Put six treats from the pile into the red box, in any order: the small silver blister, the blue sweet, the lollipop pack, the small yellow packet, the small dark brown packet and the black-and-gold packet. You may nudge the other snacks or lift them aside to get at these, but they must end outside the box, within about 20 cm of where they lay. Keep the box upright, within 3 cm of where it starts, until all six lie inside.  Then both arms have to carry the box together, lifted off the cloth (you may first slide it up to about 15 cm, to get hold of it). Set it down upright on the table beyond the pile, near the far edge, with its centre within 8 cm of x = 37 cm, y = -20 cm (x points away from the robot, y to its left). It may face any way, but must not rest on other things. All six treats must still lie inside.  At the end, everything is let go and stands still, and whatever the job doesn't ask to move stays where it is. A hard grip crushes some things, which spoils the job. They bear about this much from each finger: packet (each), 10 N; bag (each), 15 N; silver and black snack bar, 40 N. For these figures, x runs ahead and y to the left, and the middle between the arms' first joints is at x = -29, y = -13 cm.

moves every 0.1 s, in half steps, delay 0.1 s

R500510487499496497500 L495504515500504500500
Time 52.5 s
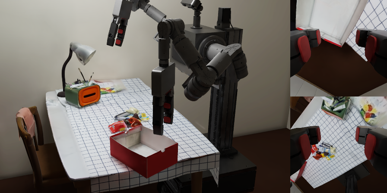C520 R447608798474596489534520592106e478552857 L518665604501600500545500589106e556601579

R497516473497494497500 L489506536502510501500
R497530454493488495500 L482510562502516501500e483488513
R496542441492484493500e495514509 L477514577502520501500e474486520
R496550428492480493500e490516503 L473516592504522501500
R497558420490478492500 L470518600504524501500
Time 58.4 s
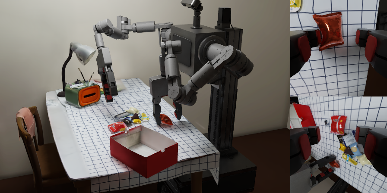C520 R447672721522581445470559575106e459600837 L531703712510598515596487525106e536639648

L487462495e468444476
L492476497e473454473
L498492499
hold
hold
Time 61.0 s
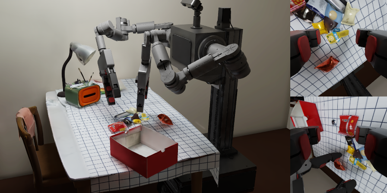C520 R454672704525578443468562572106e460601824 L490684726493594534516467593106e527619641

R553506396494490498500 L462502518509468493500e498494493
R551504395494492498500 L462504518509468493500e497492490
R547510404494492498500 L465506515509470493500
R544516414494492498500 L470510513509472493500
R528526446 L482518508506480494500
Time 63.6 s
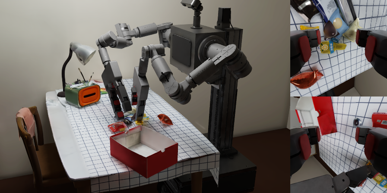C520 R468679675532574441465567565106e466605799 L486697726488590541481457588106e532631633

L525504466499500497500
L522502476
R510506512500504500500 L514490486
R523512525500510500500 L504480495502500501500
R533518539500518500500 L513482500e506510502
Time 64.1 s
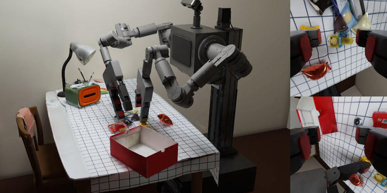C520 R470678675530574440466567565106e465606803 L491697721489591541481458588106e535636629

R541524547500522500500 L525486503502498501500e509518503
R539528546500522500500 L539494504504498501500
R535530545502520501500 L548500503504498501500
R523532530502514501500 L549502501504498501500
R513534517499508502500 L546502502
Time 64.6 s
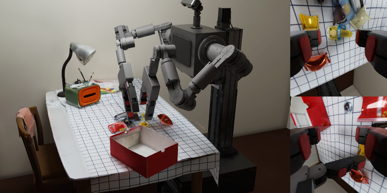C520 R482687688519575437479566572106e461613825 L500694721487589544480454586106e538641629

R508532507 L533508503
R501530504 L521514501502500501500e521532512
R500516500 L511508500e517526512
L504504499
hold
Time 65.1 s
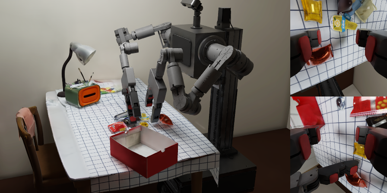C520 R483693689518575436480566572106e461616829 L506697721487589544479454586106e542646629

hold
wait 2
R507508505 L494512498500502500500
R514518509498504499500 L491522497500504500500
R514518509 L490522498500504500500
R511518510500504500500 L492520499500504500500
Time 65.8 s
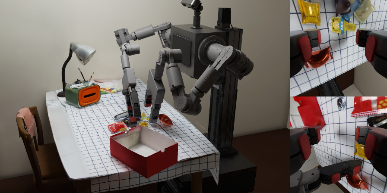C520 R485695690517574435481567572106e462618830 L504699721487589545482454587106e543647628

R506510506 L496510499e509512512
Le506510513
hold
hold
hold
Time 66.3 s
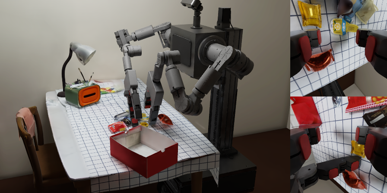C520 R485697691516574435482567572106e462619831 L504701721488588545483453587106e544649629

R500502500 L500498500
hold
hold
hold
hold
hold
R500504500
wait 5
R500502500
R500504500
hold
hold
hold
hold
R502496501 L497496501
R504492501 L496496499
R506494500 L494498498
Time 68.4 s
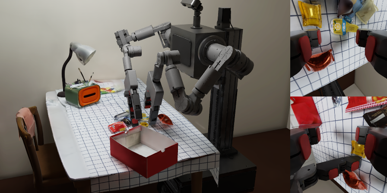C520 R486697691516574435482567572106e462620831 L504700721488588545482453587106e544648629

R508498501 L492498499
R508500503 L492498499
R506502502 L494500500
Le502506511
R502500501 Le502506511
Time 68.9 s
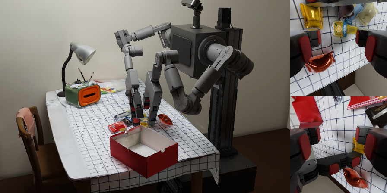C520 R487696691515574434482567572106e462619832 L502700720488588545482453587106e543648629

hold
hold
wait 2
R502502501 L496500499
R504500501 L494500498
hold
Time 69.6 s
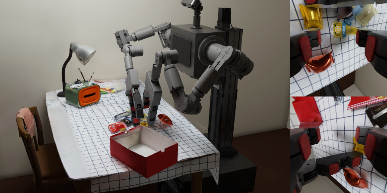C520 R487696691515574434482567572106e462619832 L501700720488589545482454587106e544648630

hold
hold
hold
R502502501
R504502501 L498500499
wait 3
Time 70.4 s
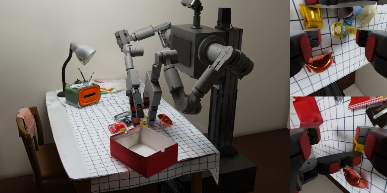C520 R487696691515574434481567571106e462619832 L501701720488589545482454587106e544648630

hold
L498500499
R502498501 L496500501
L497498501
R502498501 L498496499
R500492500 L498494499
R502488501 L498490499
R502482501 L498482499
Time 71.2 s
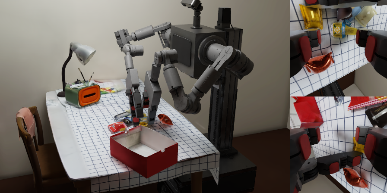C520 R487695691515574434481567571106e462618832 L501699720488588545482453587106e543647630

R500478500 L500476500
R500478500 L501476498
R502478501e493474502 L501480498
R502488501e495478502 L498488499
R502496501 L498496499
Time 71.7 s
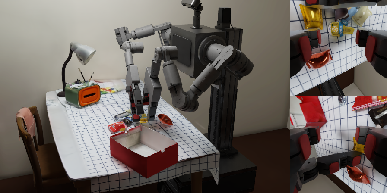C520 R487689691515574434482567571106e461615832 L501694720488588545482453587106e540645631

hold
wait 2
R501484498498502499500 L499484496500502500500
R499468496494504498500 L501470492502504501500
R500454489492504497500 L502454484504504501500
R497442484492506497500 L502444477504506501500e481460465
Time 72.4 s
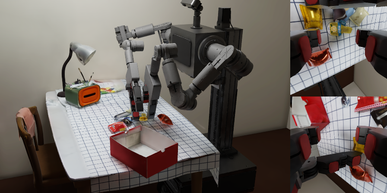C520 R487684691514572432484570570106e461612832 L501688719489588547484452586106e539641629

R499434468492508497500 L504434459504508501500e482450444
R498428453490508498500 L507428441506508500500
R500432436488508498500 L508434424506510500500
R501436426488510498500e499482455 L506438413506510502500
R504446418487508500500e502488448 L507448405504508501500e516468425
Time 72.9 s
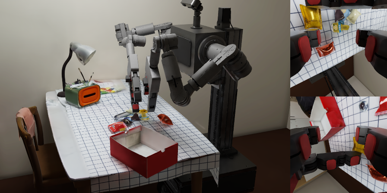C520 R486666677509565424491576564106e461610826 L503670702493585552491447585106e538632615

R504456412487506500500 L508460401504508501500e523470423
R506472407488506498500 L508474396504508501500
R507484405488506498500 L508486395502506501500
R508490403488504498500 L508496396500504500500
R508496403487504500500 L506500396500504500500
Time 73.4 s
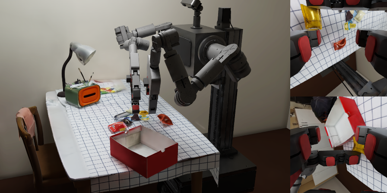C520 R486659655505557418495582556106e464612811 L505664677495584554496446584106e544626599

R508500403487502500500 L506504396
R509502403488500498500 L507508398496502499500e542476443
R509508403490500498500 L506514400492502499500e539470446
R510510402489500500500 L504518401491500501500
R511518404489500500500 L504528406485500499500
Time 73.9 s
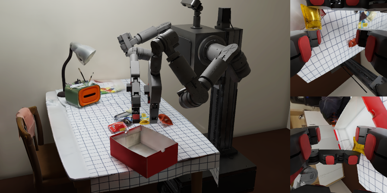C520 R487661626504547412497588547106e475620792 L506667647496586550498450586106e554622585

R513524407490498498500 L506538408480498497500
R511540429492498499500 L506552430479498499500e526492475
R515554448492498497500 L508566450479498499500e529506479
R514552467 L506564470484500498500
R512548483496500499500 L504558482489500500500
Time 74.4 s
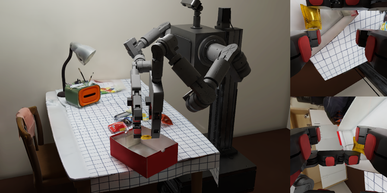C520 R489671610506540409497591540106e486624780 L508680630497593536496464593106e560621581

R510534491 L503542491494500500500
R506524494 L504530495494500500500
R504512495 L501514498
R503506499
hold
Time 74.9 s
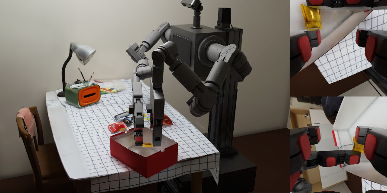C520 R491678608506539408497592538106e492630778 L509688628498595530496470595106e563626580

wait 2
R502500501501498504500 L499498504505498504500
R506498502502496507500 L498498506510496508500
R509498505503492514500 L499498508515492516500
R510498508503490520500 L498498510520490522500
R514500509504488523500 L501502509523492525500
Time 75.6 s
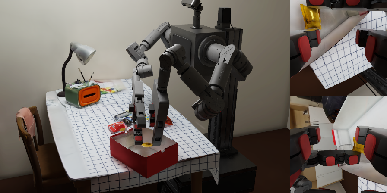C520 R492677609506541409485591540106e491628778 L509688630486591539495460591106e574633580

R516502510504486525500 L502504511526492529500
R517504511504488525500 L505508510523492530500
R516506510502488524500 L505510508521492529500
R514508509501490522500 L507512509518494526500
R512510509501492520500 L507512509515494524500
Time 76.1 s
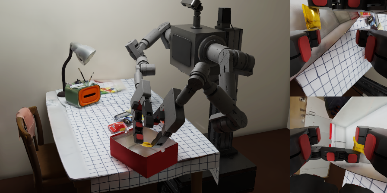C520 R496678611507544411460583538106e489626778 L509689632461573556503440580106e595652588

R509510505501494515500 L504510508508496518500e471572602
R507506505500496511500 L504508508504496512500e457548584
R505504504500496506500 L500502506505496508500e482524551
R503504503501498504500 L502502505504498508500e510512520
Re506510502
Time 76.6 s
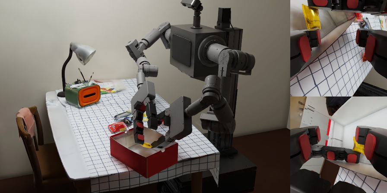C520 R498680612506546411451579537106e488627779 L510691633451564559508436576106e592665607

Re504510501
Le512498490
Le521496484
Le523496483
Le521496484
